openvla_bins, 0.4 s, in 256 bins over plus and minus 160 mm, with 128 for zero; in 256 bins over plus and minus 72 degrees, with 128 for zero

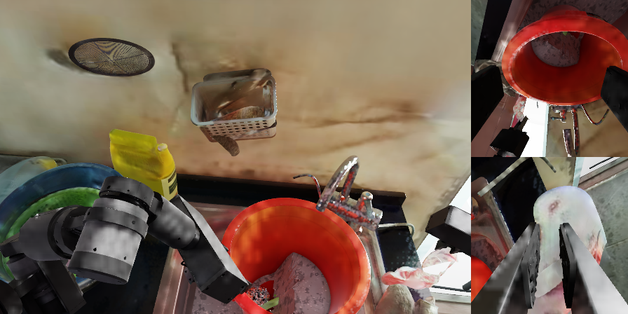R 494 213 829, 1 41 91, 86 46 -21, 12. L -7 198 624, 38 52 76, -52 -57 64, 73. Camera 1014, 4 -73 -68

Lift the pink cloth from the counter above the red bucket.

128 128 128 128 128 128 17 128 128 128 128 128 128 218
